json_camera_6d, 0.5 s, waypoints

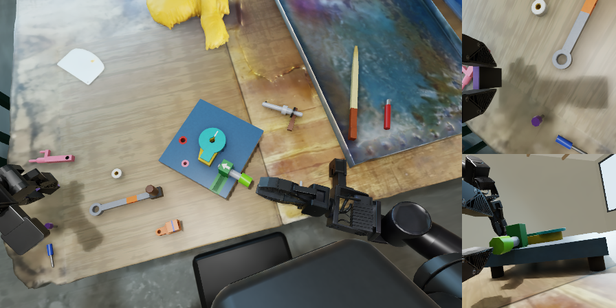R 77 81 631, -97 -25 8, -5 46 89, 41. L -447 83 605, -18 12 98, -73 65 -22, 30. Camera 709, 0 -32 -95
{"right": {"position": [0.077, 0.081, 0.631], "rotation": [0.255, -0.853, 0.456, -0.049, 0.460, 0.887], "gripper": 0.041}, "left": {"position": [-0.447, 0.083, 0.605], "rotation": [0.656, 0.754, 0.027, -0.732, 0.645, -0.217], "gripper": 0.030}}

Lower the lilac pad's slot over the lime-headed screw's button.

{"right": {"position": [0.077, 0.081, 0.631], "rotation": [0.253, -0.853, 0.456, -0.049, 0.459, 0.887], "gripper": 0.041}, "left": {"position": [-0.450, 0.064, 0.556], "rotation": [0.655, 0.755, 0.041, -0.730, 0.646, -0.221], "gripper": 0.000}}
